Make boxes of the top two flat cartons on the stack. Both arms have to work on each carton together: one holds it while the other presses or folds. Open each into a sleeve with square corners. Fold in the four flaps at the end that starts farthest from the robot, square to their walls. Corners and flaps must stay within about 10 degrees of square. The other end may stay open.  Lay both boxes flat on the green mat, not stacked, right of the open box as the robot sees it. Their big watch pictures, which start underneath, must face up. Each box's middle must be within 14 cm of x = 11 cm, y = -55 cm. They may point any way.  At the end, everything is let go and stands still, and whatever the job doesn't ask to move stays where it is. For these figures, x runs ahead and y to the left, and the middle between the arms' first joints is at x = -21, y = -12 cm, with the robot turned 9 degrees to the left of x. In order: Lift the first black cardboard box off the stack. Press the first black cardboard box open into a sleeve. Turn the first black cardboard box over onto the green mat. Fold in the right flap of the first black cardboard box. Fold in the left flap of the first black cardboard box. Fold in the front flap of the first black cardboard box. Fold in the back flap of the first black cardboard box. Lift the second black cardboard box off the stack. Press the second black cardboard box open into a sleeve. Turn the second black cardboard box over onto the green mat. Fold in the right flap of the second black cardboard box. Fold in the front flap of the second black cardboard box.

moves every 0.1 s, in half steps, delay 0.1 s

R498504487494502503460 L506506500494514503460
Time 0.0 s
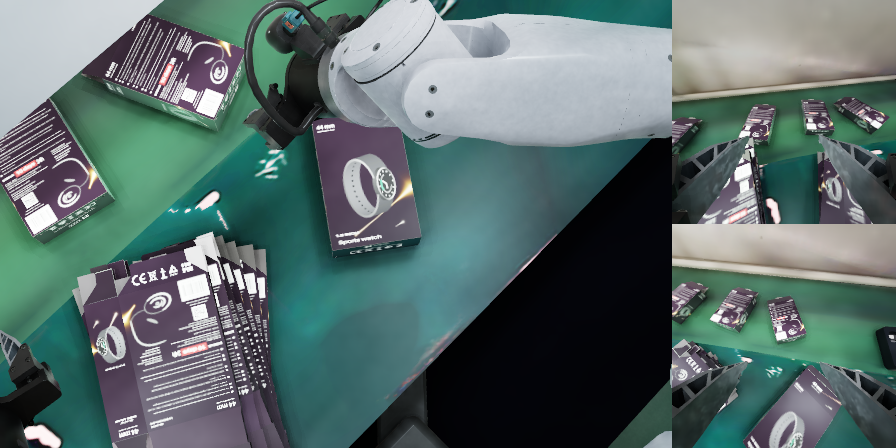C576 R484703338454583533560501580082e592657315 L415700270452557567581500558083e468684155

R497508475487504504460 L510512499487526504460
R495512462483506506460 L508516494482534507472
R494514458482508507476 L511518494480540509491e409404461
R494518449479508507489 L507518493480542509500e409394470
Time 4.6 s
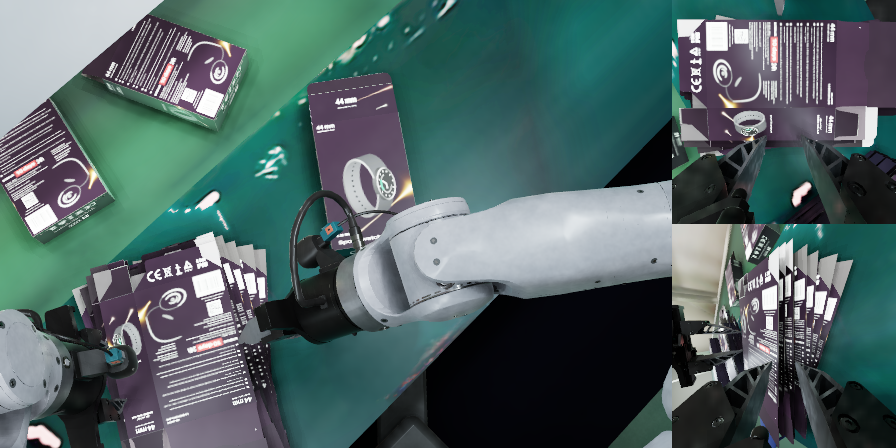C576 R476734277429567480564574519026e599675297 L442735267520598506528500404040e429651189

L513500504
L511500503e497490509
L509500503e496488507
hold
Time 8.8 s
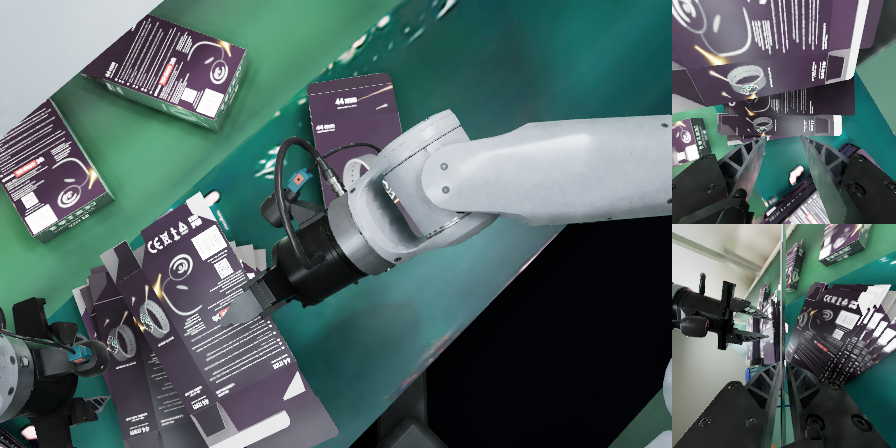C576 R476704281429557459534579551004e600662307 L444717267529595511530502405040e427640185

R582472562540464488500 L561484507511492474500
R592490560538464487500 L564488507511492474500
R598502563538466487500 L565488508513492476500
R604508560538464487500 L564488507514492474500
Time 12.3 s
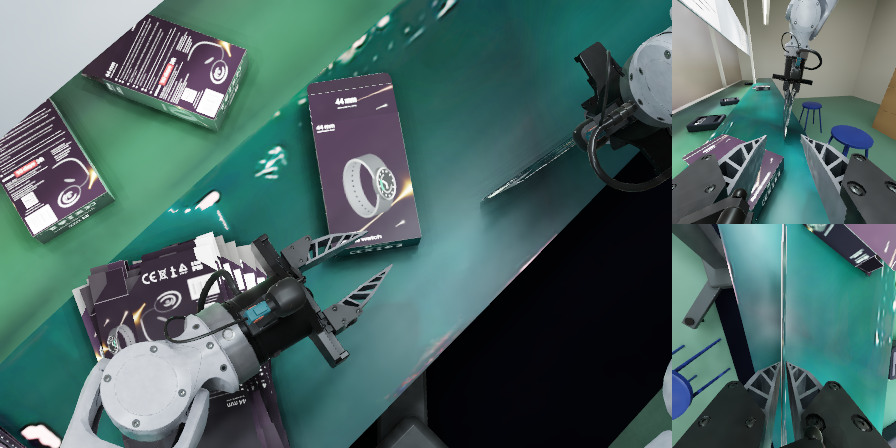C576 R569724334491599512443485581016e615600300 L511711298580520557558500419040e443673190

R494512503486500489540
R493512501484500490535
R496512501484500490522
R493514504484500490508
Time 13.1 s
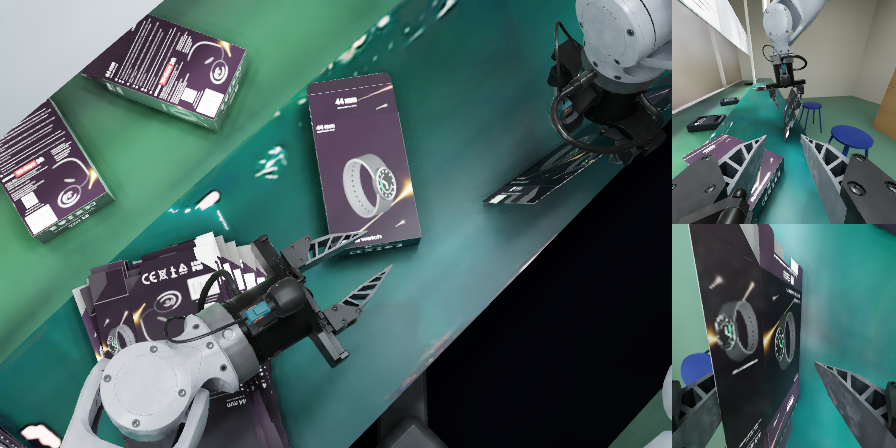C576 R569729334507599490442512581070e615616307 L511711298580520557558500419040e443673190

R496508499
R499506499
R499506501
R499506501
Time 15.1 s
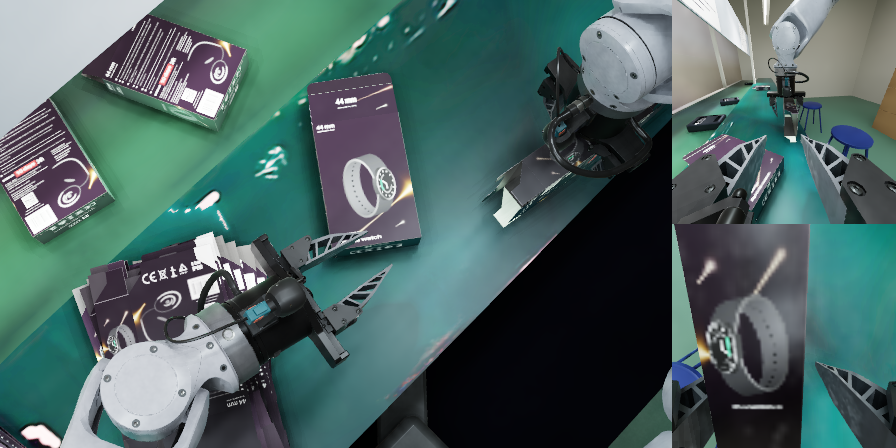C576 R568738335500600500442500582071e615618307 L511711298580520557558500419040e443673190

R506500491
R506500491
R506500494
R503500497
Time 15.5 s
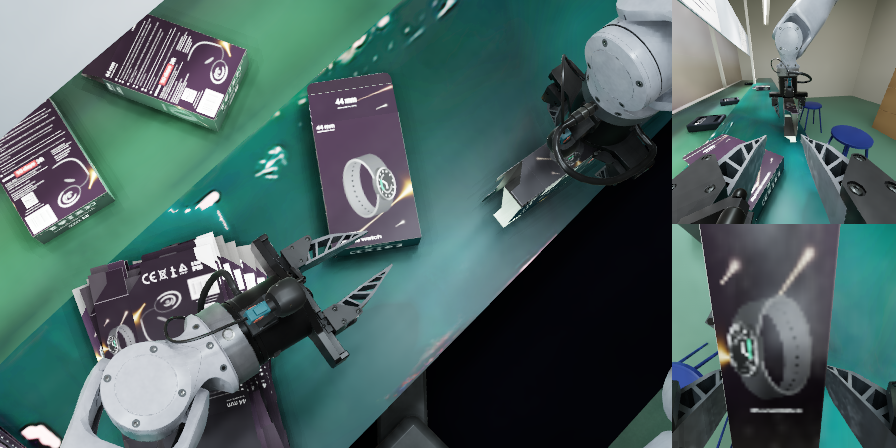C576 R569738333500600500442500582071e615617307 L511711298580520557558500419040e443673190

hold
hold
hold
R500498500500500500460 L511506506500500500494
R500500500500500500460 L523512511500500500494
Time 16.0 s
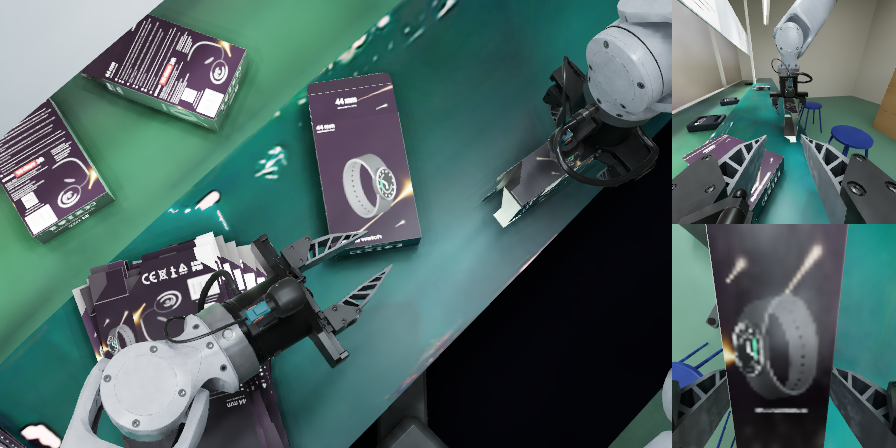C576 R569738333500600500442500582056e615616307 L511712299580520557558500419037e443674191

R500500500500500500460 L535516518500500500488
R500500500500500500460 L540520520500500500488
R500484500500500500460 L544522521500500500488
R500468500500500500460 L547522521500500500488
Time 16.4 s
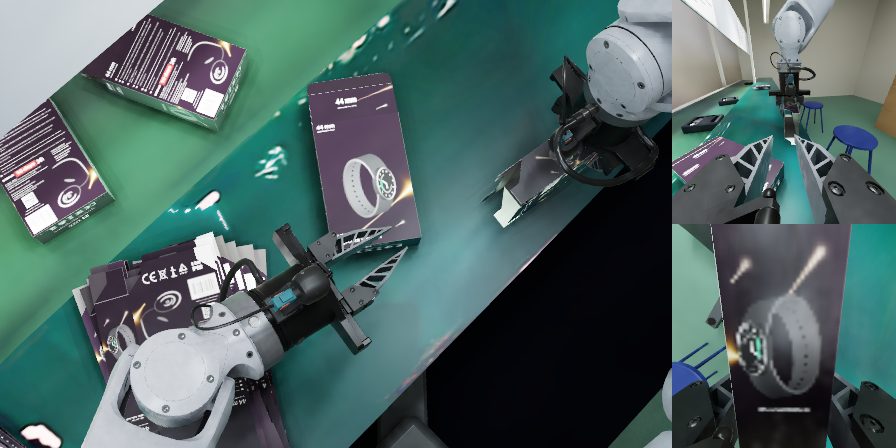C576 R569737333500600500442500582041e615614307 L518715303579520558559501419021e447677195

R496446501 L550522524499502499488
R489432500 L550522524499502499491
R482432502 L540520520500500500493
R480440503 L531514514500500500495
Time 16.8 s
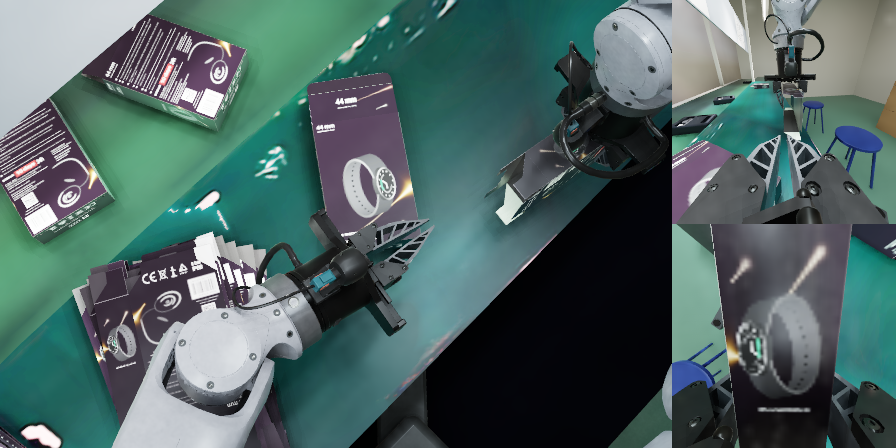C576 R567726332500600499442501582041e614607305 L527719307580520557558500419002e451680201

R482452502 L524510510
R484462502 L520508508
R487470502 L517508506
R490474501 L514506506
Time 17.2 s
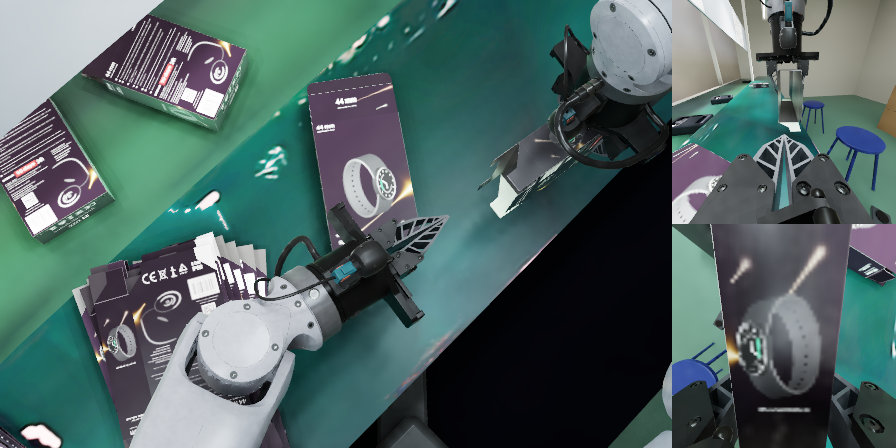C576 R564718331500600499442500581041e614602303 L530721309579520557558500419000e454681203

R492478500 L513504504
R493482501 L510504504
R494486503 L509504503
R494488503 L507504501
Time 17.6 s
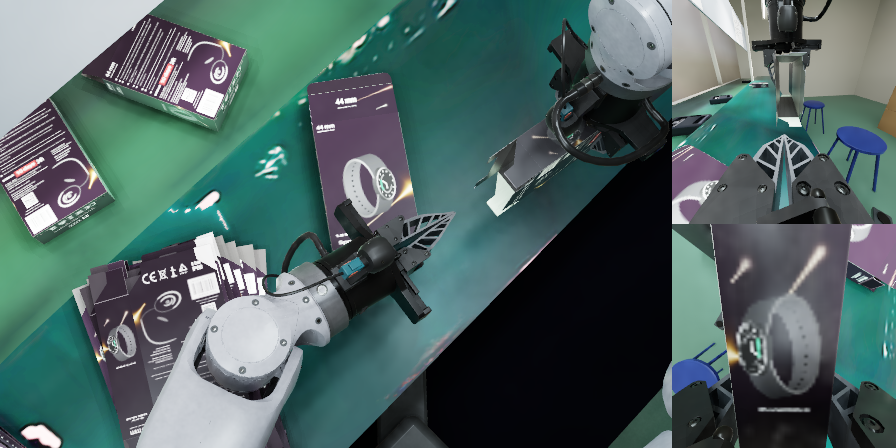C576 R563715331500600500442500581041e614600302 L532722310580520557558500419000e455681205

R494488500 L507504501
R494488500 L507502501
R494488503 L508502500
R497490503 L507502501
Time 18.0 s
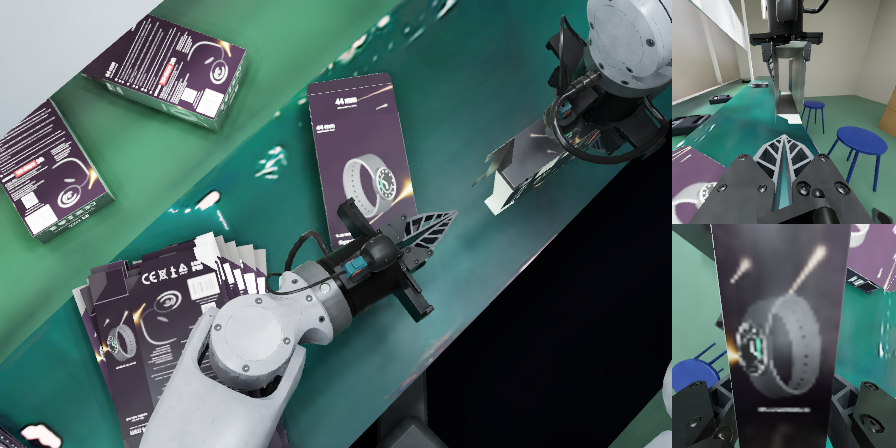C576 R562713330500600500442500581041e614599301 L532722311580520557558500419000e455682205

R497494503 L506502500
hold
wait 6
L528502511
L557502522
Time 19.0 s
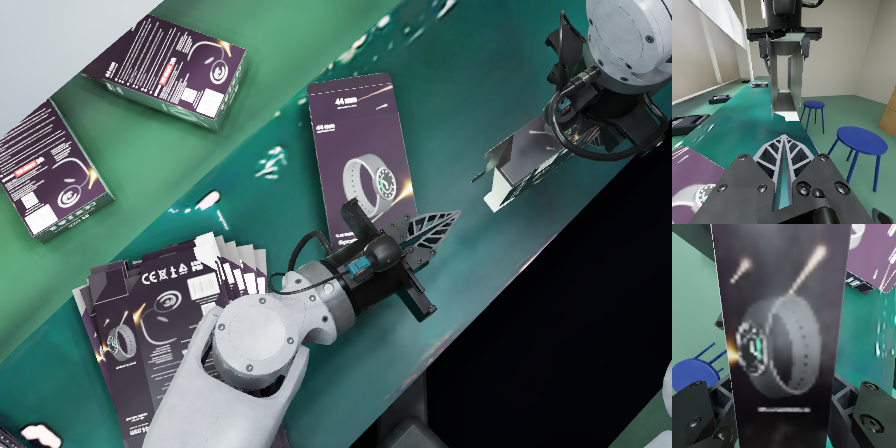C576 R562712331500600500442500582041e614599301 L535723312579520558559501419000e457682206

L547502515
L518488507
L501476504
L503460506
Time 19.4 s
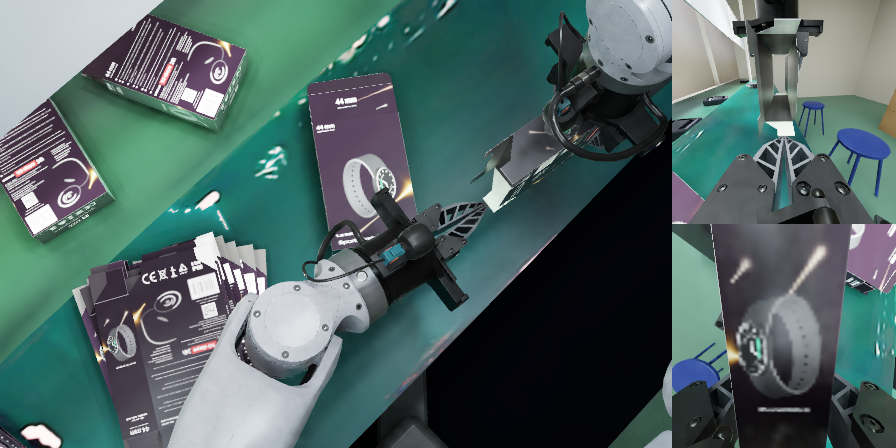C576 R562712331500600500442500582041e614599301 L542721313580520557558500418000e459683209

L501456510
L510464515
L516472518
L517482517
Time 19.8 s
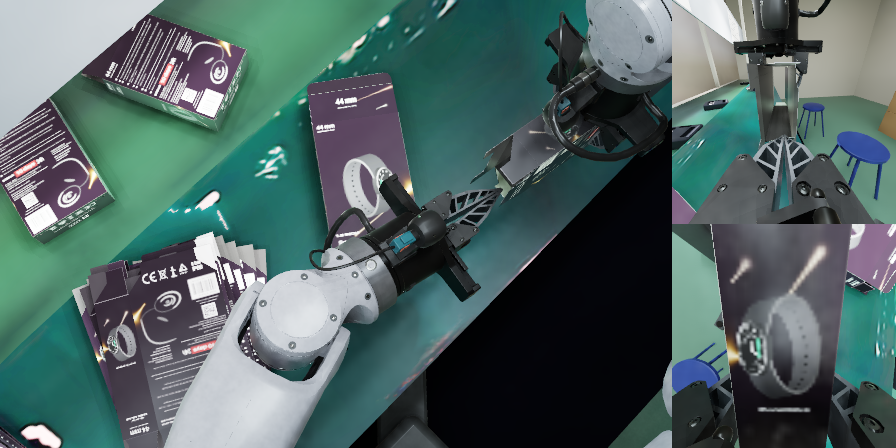C576 R562712331500600500442500581041e614599301 L544714315580520557558500419000e459682211

L513488515
L504496510
L497498506
L473488490
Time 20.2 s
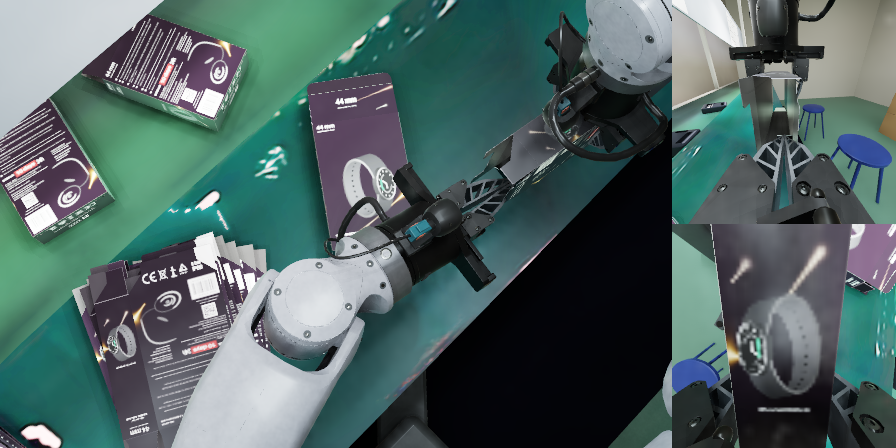C576 R562712331500600500442500581041e614599301 L546713317580520557558500419000e459682211

L450476476
L445442474
L453412476
L479396490
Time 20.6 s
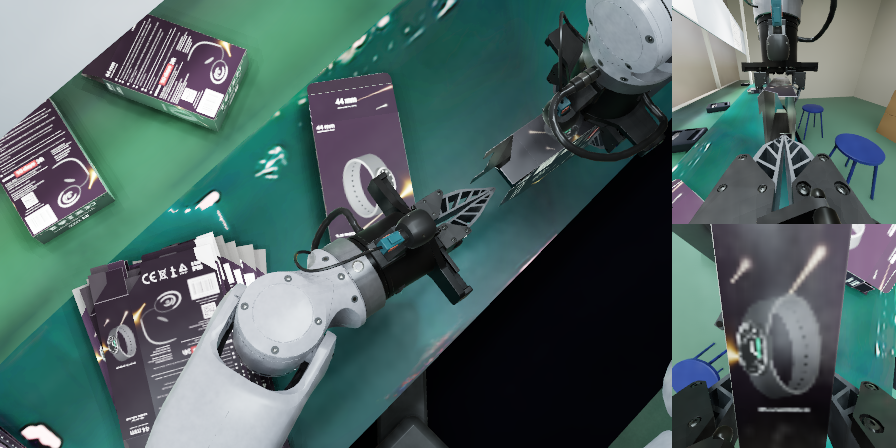C576 R562712331500600500442500581041e614599301 L538703311580520557558499419000e453679207

L497398500e484488499
L518442513e509502517
L531484525
L520526517
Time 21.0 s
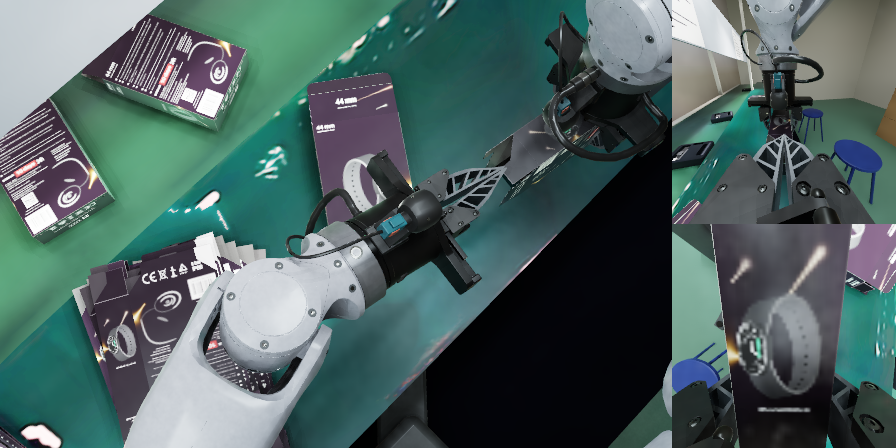C576 R562712331500600500442500581041e614599301 L541691314580520557558501419000e451678207

L506542503
L507546504
L518538513
L523522514
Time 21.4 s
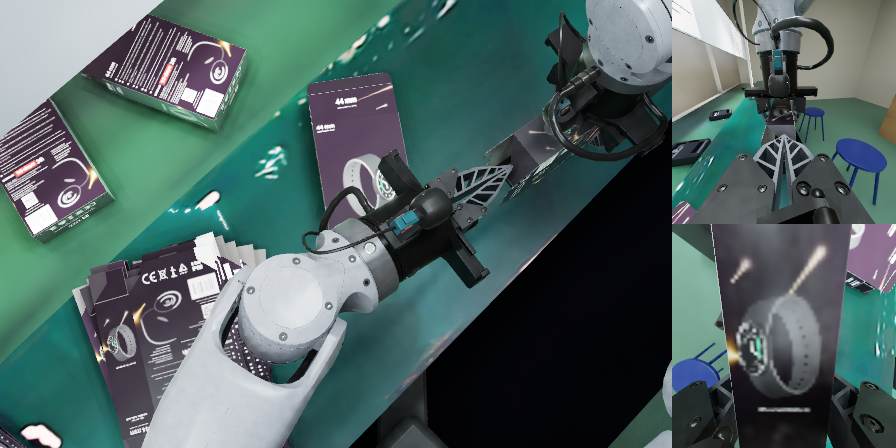C576 R562712331500600500442500581041e614599301 L543698316579520557558501419000e455680210

L523512514
L513504510
L504502504
L473508490
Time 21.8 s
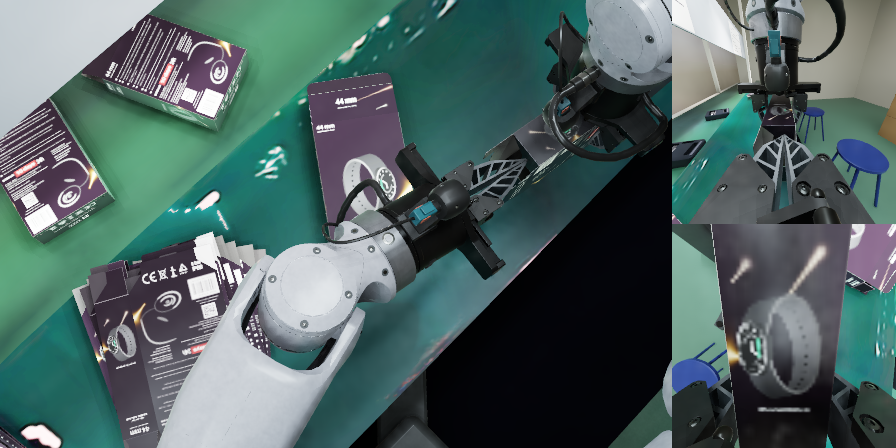C576 R562712331500600500442500581041e614599301 L546700317580520557558500419000e456680211

L446514478
L448514482
L452518509
L449522529
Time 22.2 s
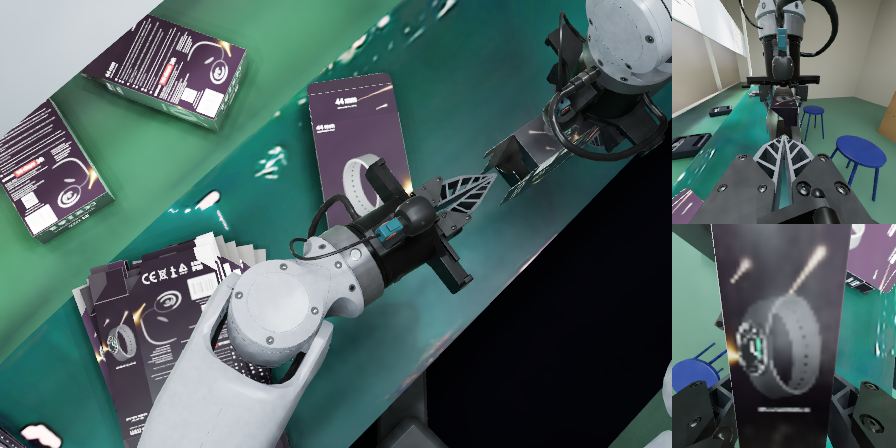C576 R562712331500600500442500581041e614599301 L538703315580520556558500418000e454679208

L452520531
L499510535
L538506541
L541500510
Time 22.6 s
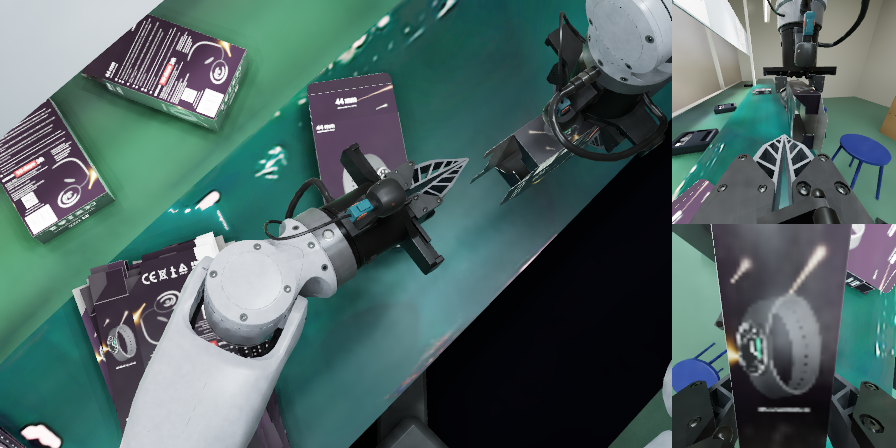C576 R562712331500600500442500581041e614599301 L536706322579520557558500419000e455679211

L522500474
L522504469
L531504480
L532500493
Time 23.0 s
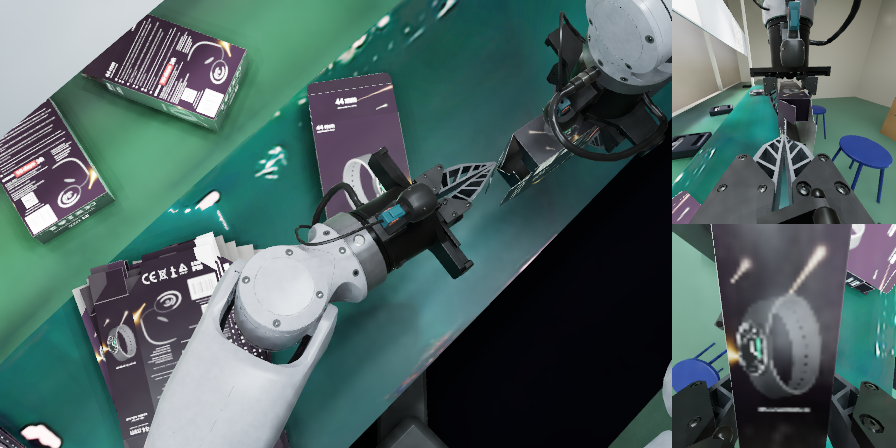C576 R562712331500600500442500581041e614599301 L542706318579520558559501419000e457681212

L527500501
L516500504
L506502503
L477504483
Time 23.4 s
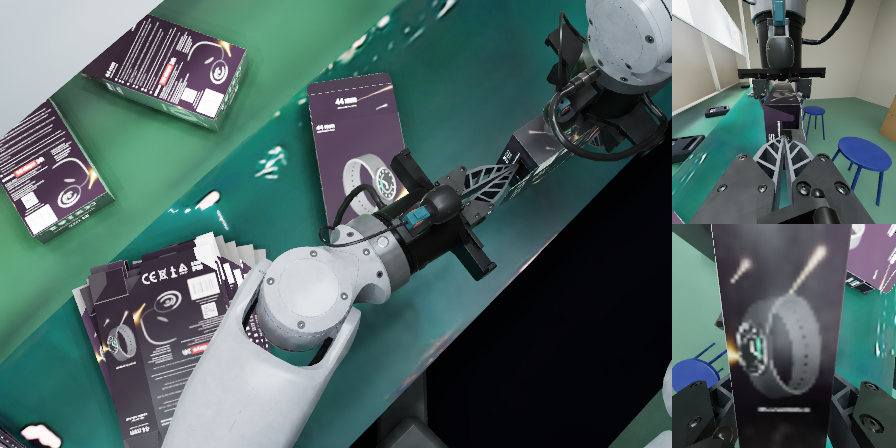C576 R562712331500600500442500581041e614599301 L545706318580520557558500419000e458681211

L452504464
L456504471e481502459
L487500462e491508458
L512498442
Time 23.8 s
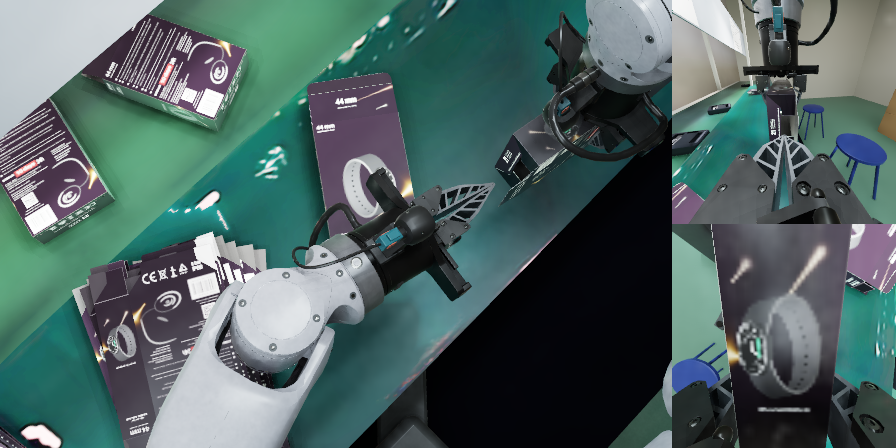C576 R562712331500600500442500581041e614599301 L540706311580520557558501419000e455682205

L510502453
L527502496
L547502529
L524498532
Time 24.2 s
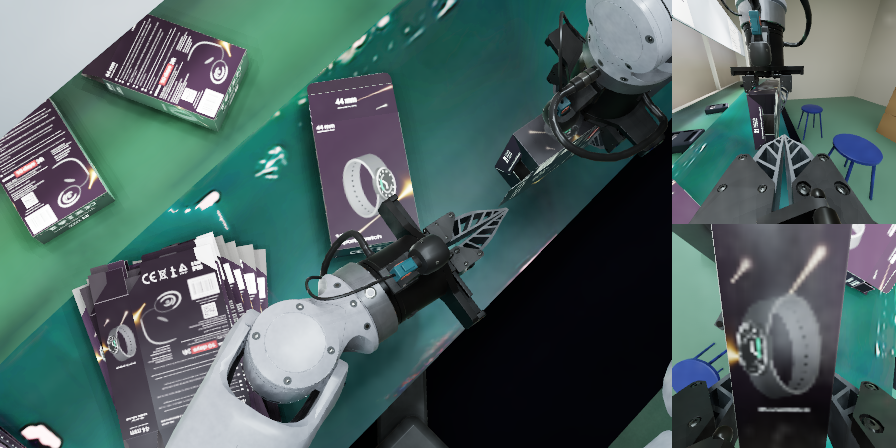C576 R562712331500600500442500581041e614599301 L545706309579520557558500419000e456683203

L483500528
L473500536
L486498543
L503496534
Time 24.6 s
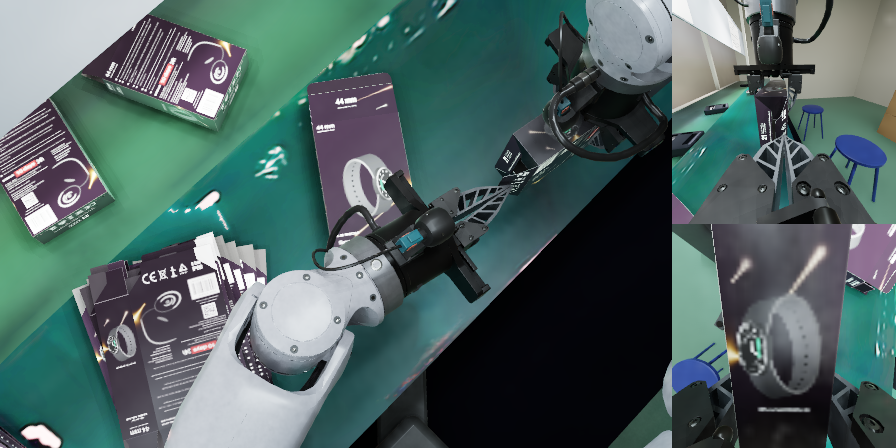C576 R562712331500600500442500581041e614599301 L544707315580520557558500419000e458683208

L509494528
L507496516
L501498507
L487500496
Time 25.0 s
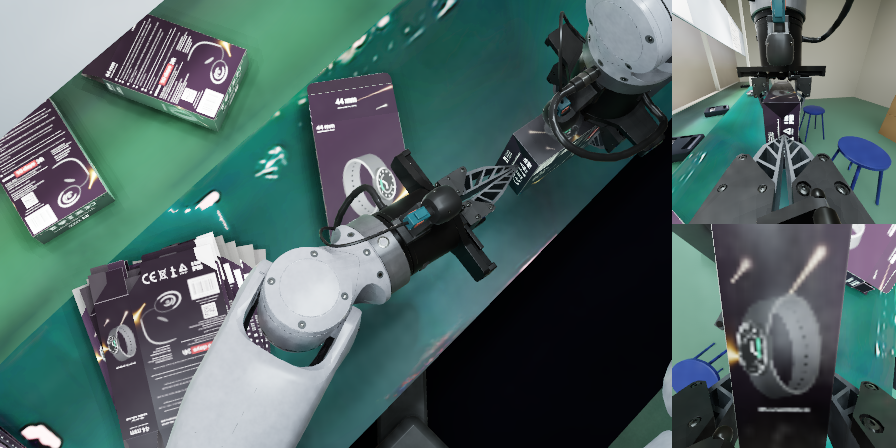C576 R562712331500600500442500581041e614599301 L545707318580520557558500419000e460682211

L477498489
L474498486
L479498490
L483498492
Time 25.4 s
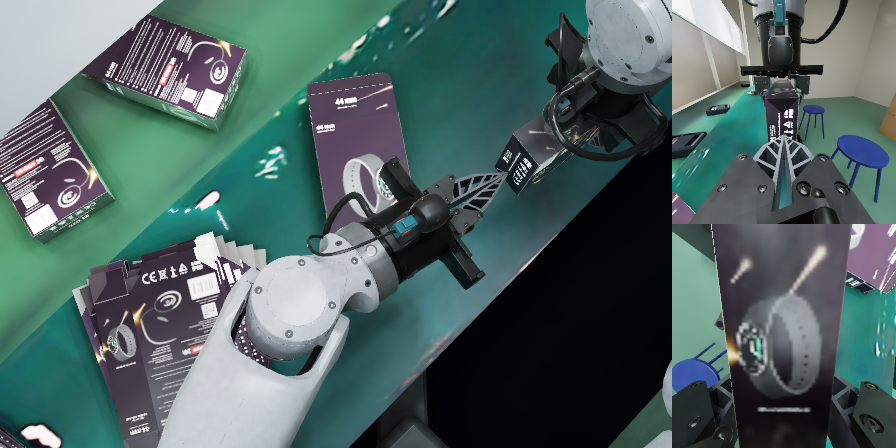C576 R562712331500600500442500581041e614599301 L542707316580520557558500419000e458682209

L484498493
L487498493
L487498493
L486498492
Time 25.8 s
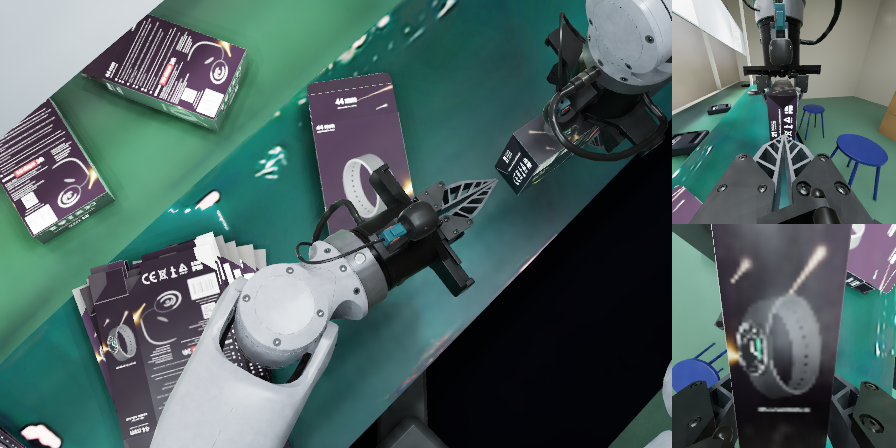C576 R562712331500600500442500581041e614599301 L540707314580520557558500419000e456682207

L490498496
L494498500
L497496500
L497496500
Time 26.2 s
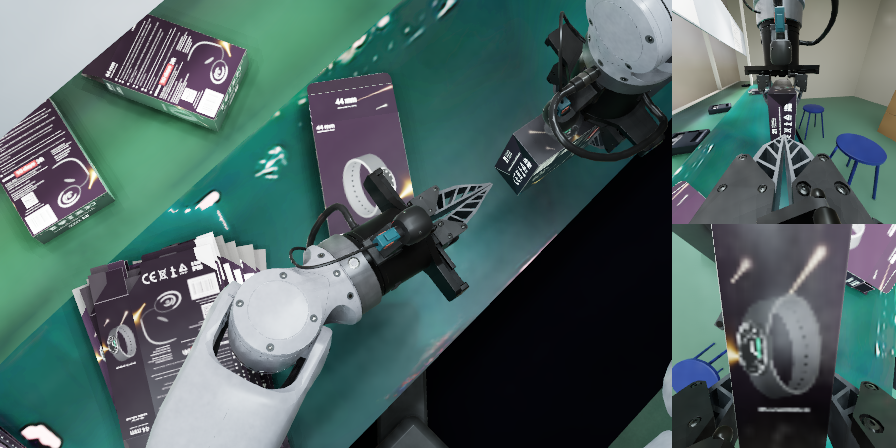C576 R562712331500600500442500581041e614599301 L539707313580520557558500419000e456681206

L496498501
L496498501
hold
hold
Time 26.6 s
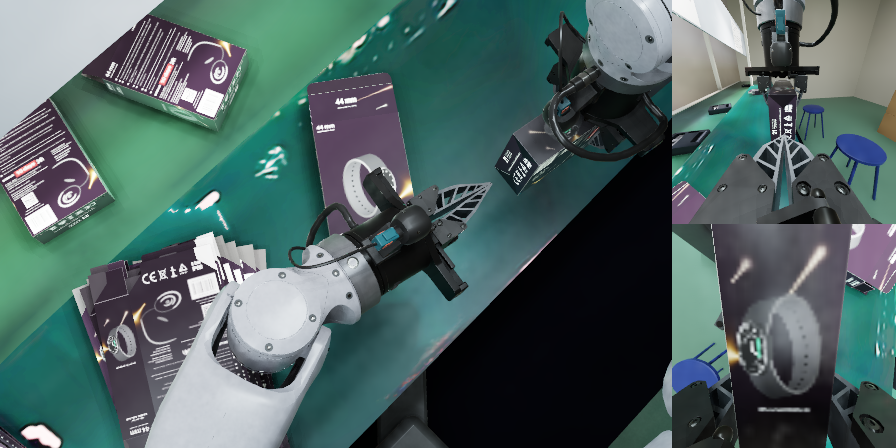C576 R562712331500600500442500581041e614599301 L538706313580520557558500419000e455681205

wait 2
R496508518510498507490 L474496483499500501540
R493514538519498515490 L447494465499502501540
R495516548523498520490 L423496458496502513527
R493518558527496521490 L415496458492504523507
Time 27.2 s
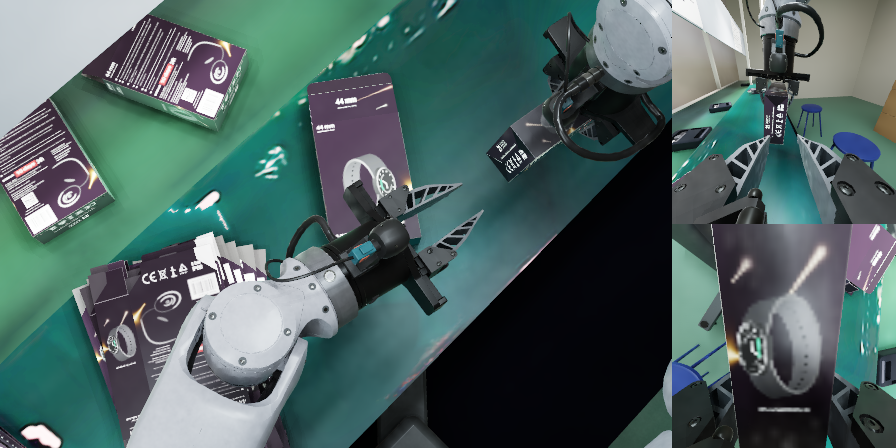C576 R559715338489599512441484579041e615599300 L530706307580524555557500418039e449678201

R493520561530496521490 L411492462489508528500
R493522558528498522490 L408494465486508531500
R491522555526498522490 L409492467488508533500
R491522555526496522490 L409494467488508533500
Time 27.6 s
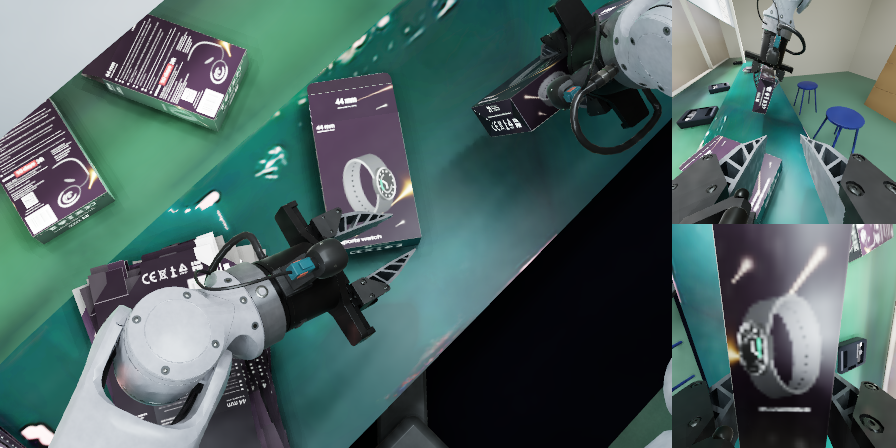C576 R557718351473591532444458571041e616602300 L512705299576546547551503414039e439667196

R491524555527496524490 L408498465488508533500
R493526555528498522490 L409500464488508533500
R492526554527498521490 L408506463486508531500
R490528552526496522490 L404510461487508530500
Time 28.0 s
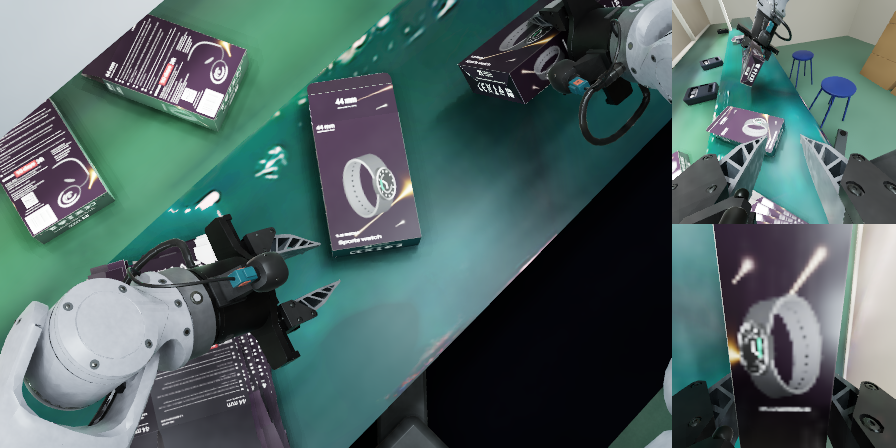C576 R554722364457575550452434557041e617610303 L494706291566566536544505410039e432657193

R489528554526496522490 L401516461487506530500e484466482
R492530554526498522490 L399520460486506528500e487470482
R490536550523498520490 L401518461487506527500
R489542545520498517490 L398520458489506528500
